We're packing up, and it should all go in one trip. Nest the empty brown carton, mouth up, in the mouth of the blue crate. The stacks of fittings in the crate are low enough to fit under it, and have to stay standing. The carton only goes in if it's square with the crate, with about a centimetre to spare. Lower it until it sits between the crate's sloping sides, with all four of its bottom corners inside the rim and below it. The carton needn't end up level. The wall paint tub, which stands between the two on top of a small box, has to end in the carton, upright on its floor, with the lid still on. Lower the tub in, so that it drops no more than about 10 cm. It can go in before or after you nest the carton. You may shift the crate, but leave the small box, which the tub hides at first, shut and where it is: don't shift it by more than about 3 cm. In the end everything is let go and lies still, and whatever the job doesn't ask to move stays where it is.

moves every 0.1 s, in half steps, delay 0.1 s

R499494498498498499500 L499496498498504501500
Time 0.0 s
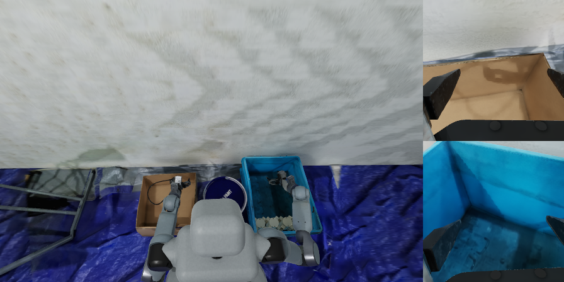C555 R608857424465560572588495547102e610795279 L439852409508560579600499491102e423812261

R501490496494498495500 L501492496499506502500
R501474491487494491500 L500478494497514505500
R498464488481490487500 L503472489495522506500e420472512
R493450490480488481500 L504462486494528508500e398460517
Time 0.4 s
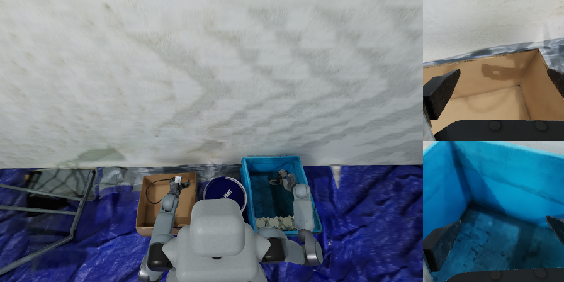C555 R609853422466568565586495551102e614791281 L438849407514563576598500482102e415809262

R481448487475486480500 L513462479493532511500
R464454486475484480500 L525464473493534511500
R455460489475484480500 L532472467493534511500
R441468487473484481500e606288587 L539478465493534511500
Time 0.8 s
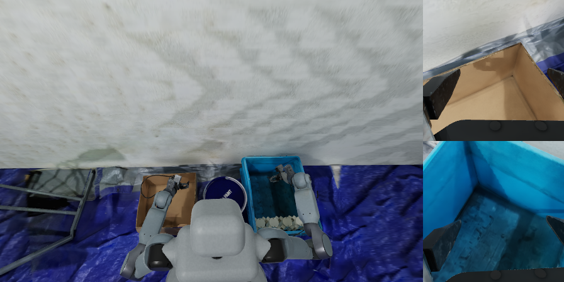C555 R600843420470584546579495560102e625774291 L442842401528570566590506456102e394796268

R449478482472484475500e583248619 L543482462491534511500e398414548
R448488466465486473500e538238645 L545484461491534511500e411414552
R455482457458488467500e499216668 L543482462493534512500
R475474447455490462500e462190683 L547484461493536511500
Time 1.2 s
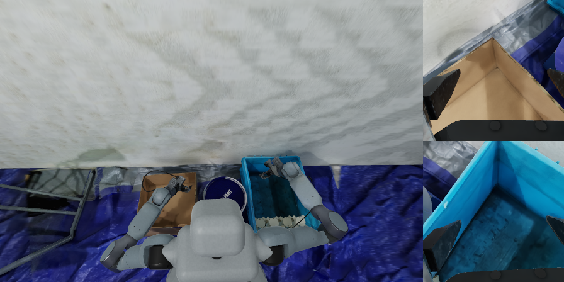C555 R583841421469588536571497570102e632753306 L450839395536575555578508438102e379783276

R500468437450490453500e426174690 L545484461492534509500
R530464426453486450500e420190663 L538488465492530509500e461432558
R563458424461482447500e417206632 L536492466493530511500e470436559
R597456422475476451500e433236581 L530496470493530511500
